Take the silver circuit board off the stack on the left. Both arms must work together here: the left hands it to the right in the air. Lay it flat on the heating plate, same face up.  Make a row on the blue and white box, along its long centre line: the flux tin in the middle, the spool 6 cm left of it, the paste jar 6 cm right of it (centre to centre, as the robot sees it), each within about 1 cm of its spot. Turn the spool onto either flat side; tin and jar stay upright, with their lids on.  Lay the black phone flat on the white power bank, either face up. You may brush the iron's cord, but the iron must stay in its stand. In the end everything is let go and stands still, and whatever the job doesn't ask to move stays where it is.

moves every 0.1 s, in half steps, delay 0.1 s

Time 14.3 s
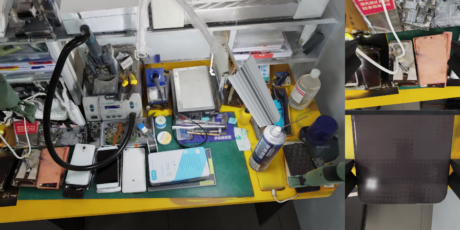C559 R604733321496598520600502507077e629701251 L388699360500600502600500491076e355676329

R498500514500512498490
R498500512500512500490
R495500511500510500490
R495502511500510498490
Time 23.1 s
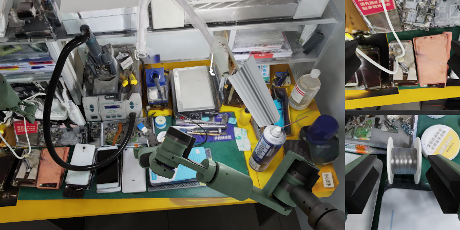C559 R485731353488582556598501521044e568687296 L388699360500600502600500491076e355676329

R500500500500500500490
R500500500500500500490
R500500500500500500495
R500500500500500500490
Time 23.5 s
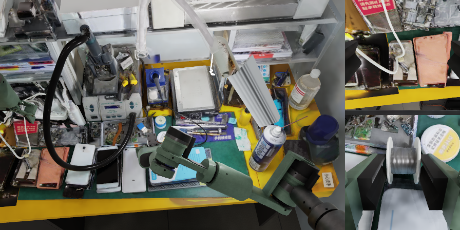C559 R485731353488582556598501521030e568687296 L388699360500600502600500491076e355676329

R500500500500500500490
R500500500500500500495
R500500500500500500495
R500488498500500500495
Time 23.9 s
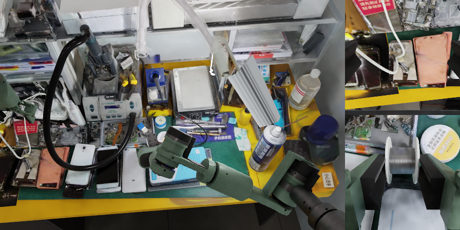C559 R485731353488582556598501521028e568687296 L388699360500600502600500491076e355676329

R501476496500500500505
R501472496
R499472496
R500480498
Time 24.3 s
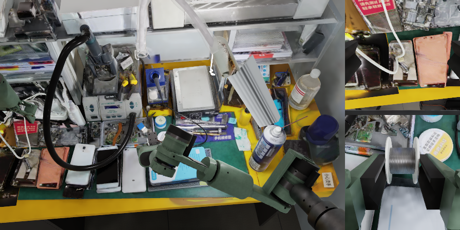C559 R486727353488582556598500520028e567686297 L388699360500600502600500491076e355676329

R500480498
R499474496e492498497
R499470496e490498497
R499472496
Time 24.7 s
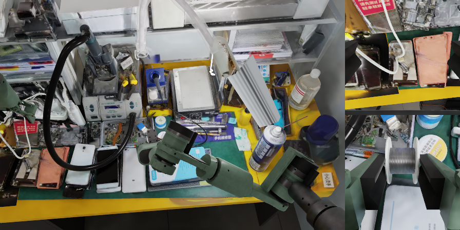C559 R486722352488582556598500521028e566685298 L388699360500600502600500491076e355676329

R500482498
R500492498
hold
hold
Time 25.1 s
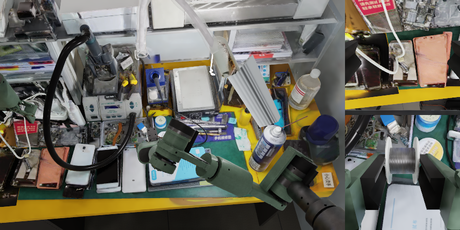C559 R486719352488582556598500520028e565684298 L388699360500600502600500491076e355676329

hold
Re502502500
R500500500502494498500e504504498
R502500500505488493500e508506497
R502502500505484491500e512508497
R502502498507478489500e515510494
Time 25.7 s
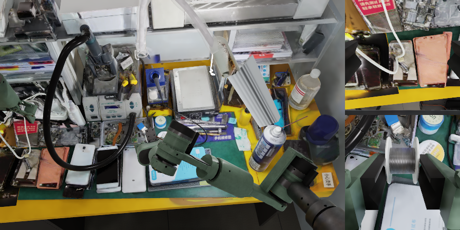C559 R486719351487581557596497527028e565685298 L388699360500600502600500491076e355676329

R504502498508474487500e519514492
R506504497508470485500e521514489
R505504495510468483500e523516489
R505504493512464482500e525516489
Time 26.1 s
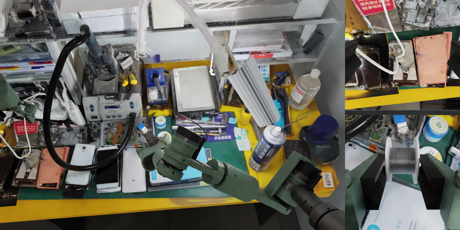C559 R486719350483579558587484546028e569687296 L388699360500600502600500491076e355676329

R505502491514462480500e529518486
R509502491515462478500e527518487
R507502489517458476500e528518484
R509504489517458476500e530518484
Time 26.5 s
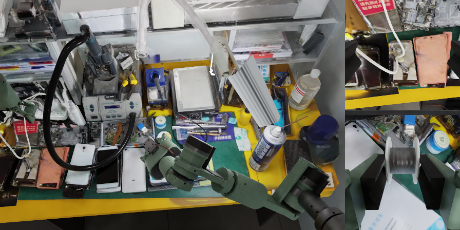C559 R487719348478576561566465567028e574691293 L388699360500600502600500491076e355676329

R508502487517458476500e528518482
R508500485519458473500e528516482
R506500483519460473500e526516483
R506500481519462475500e526516481
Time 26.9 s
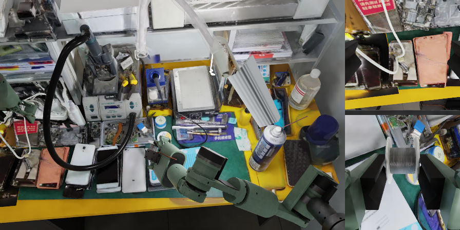C559 R488719346472572564533445577028e580695290 L388699360500600502600500491076e355676329

R506500481519462475500e528514480
R508500481519464475500e526514483
R506498481517468478500e524512483
R506498481516470480500e522510483
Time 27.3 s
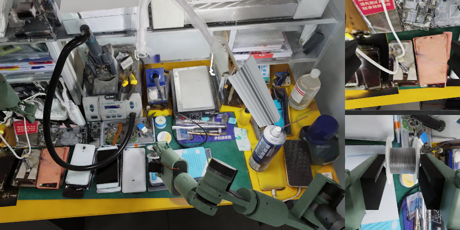C559 R489719342467568566500431572028e586697286 L388699360500600502600500491076e355676329

R504498481516472482500e522510485
R504498483514476484500e518508486
R504498485512480486500e515506488
R503498490509484489500e511506491
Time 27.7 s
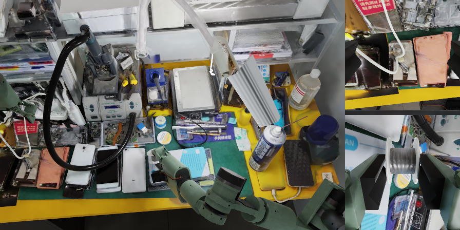C559 R490718338463565566477424561028e590699283 L388699360500600502600500491076e355676329

R503498492507490491500e507504493
R501500494503494496500e503502496
Re504500498
hold
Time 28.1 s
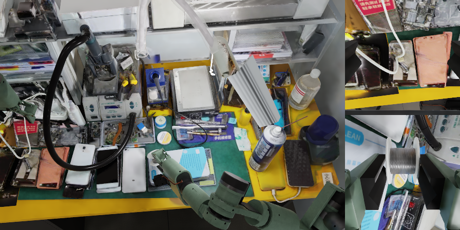C559 R491718337462564566469423556028e591700282 L388699360500600502600500491076e355676329

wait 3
R500512500
R500524500
R500518500
R500512500
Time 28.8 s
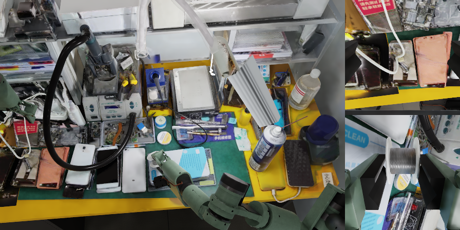C559 R490720336461564566468423556028e592701281 L388699360500600502600500491076e355676329

R500510502
R502506500500500500524
R502502500500500500524
R500500500500500500520
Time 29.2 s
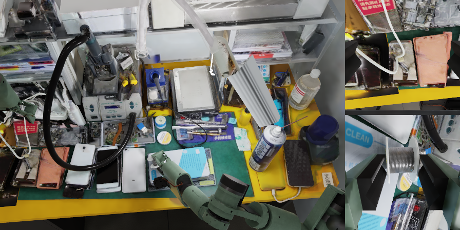C559 R490722336461564566468423556039e593701280 L388699360500600502600500491076e355676329

R500500500500500500506
hold
hold
hold
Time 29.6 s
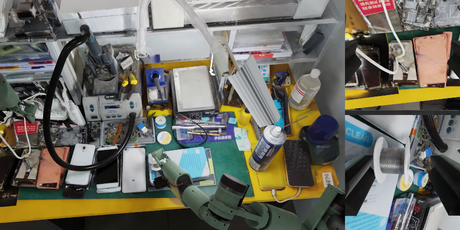C559 R490722336461564566468423556051e593701280 L388699360500600502600500491076e355676329

R503502494
R506502487
R508502485
R508504487
R507492489
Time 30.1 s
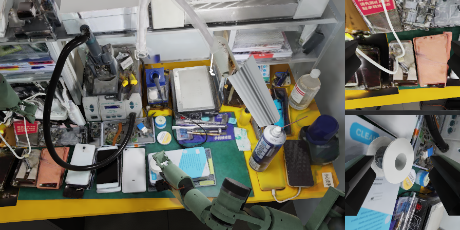C559 R492722334461564566468423556051e594702279 L388699360500600502600500491076e355676329

R505478491e491504493
R503472494e487502496
R503474496500502500505
R500472498500500500505
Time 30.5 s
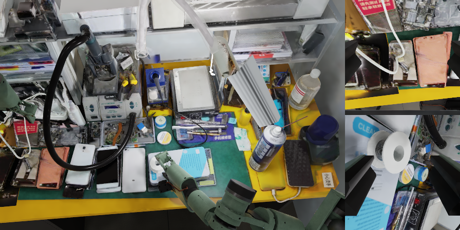C559 R494719333462564567468423556051e594702278 L388699360500600502600500491076e355676329

R498470500
R500470502
R500472500
R498472500
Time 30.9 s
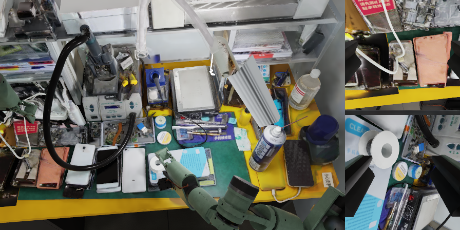C559 R494713333462564566468423556054e591701280 L388699360500600502600500491076e355676329

R495474507
R493474511
R493474511
R493474511
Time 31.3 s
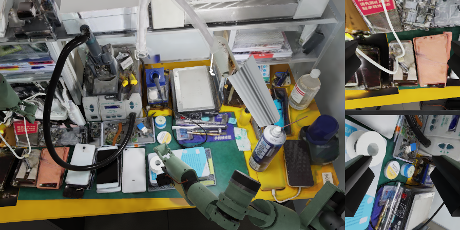C559 R493707334462564567468423556054e587699283 L388699360500600502600500491076e355676329

R493474511
R493474511
R495484507
R498496502
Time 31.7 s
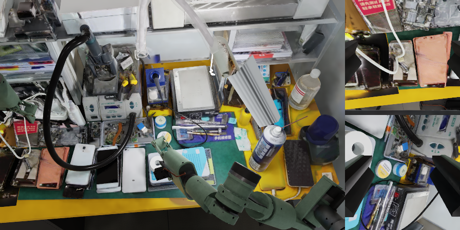C559 R492702336462564567468423556054e584697286 L388699360500600502600500491076e355676329

hold
hold
R498500502500502502500e498500498
R497502508495508507500e496502497
R496506517490516515500e493504493
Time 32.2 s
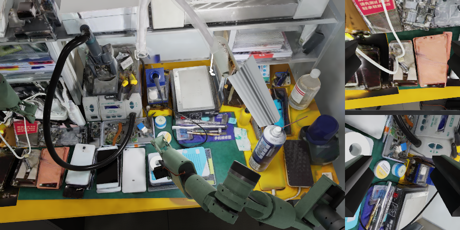C559 R491702337462564567470423557054e583697287 L388699360500600502600500491076e355676329

R495512527487524522500e493506489
R496518533481532527500e490508485
R497520539478536531500e486508482
R497526541476540535500e487510479
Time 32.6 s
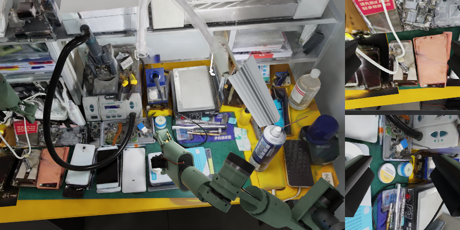C559 R491705343464566566496428569054e581698284 L388699360500600502600500491076e355676329

R500532544475546538500e487510477
R502538544475548538500e485510478
R506542544475548538500e485510476
R509546541473548538500e487510473
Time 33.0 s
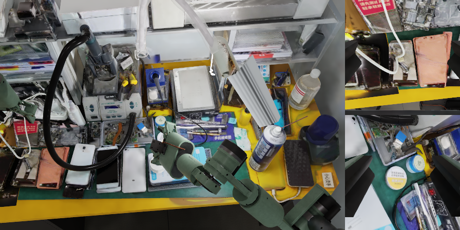C559 R491712352467568565539447575054e578700280 L388699360500600502600500491076e355676329

R511550539473548538500e487510475
R510552535476548535500e487508475
R512552529478544531500e487508477
R513548523479540529500e489506479
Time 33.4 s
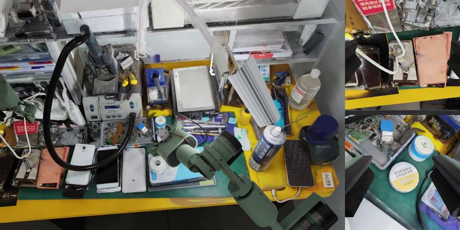C559 R493722360470572563575477562054e575702275 L388699360500600502600500491076e355676329

R512544519483534524500e492506483
R510538515486528518500e492504487
R507528509490522513500e493502491
R505516505495512509500e497502492
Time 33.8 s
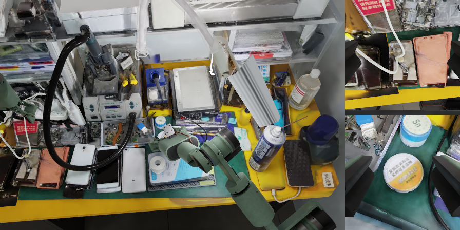C559 R495731364473575560590498543054e574703272 L388699360500600502600500491076e355676329

R502506502e499502496
hold
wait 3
R498504502
R499508504
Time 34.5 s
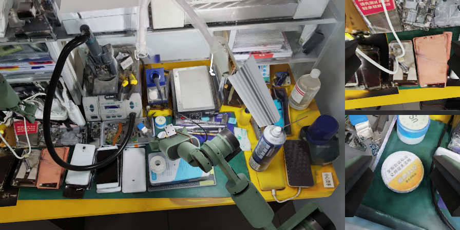C559 R495732364473575560591501540054e573703271 L388699360500600502600500491076e355676329

R501510504
R500508502e519494522
R498508502e522494527
R501504506
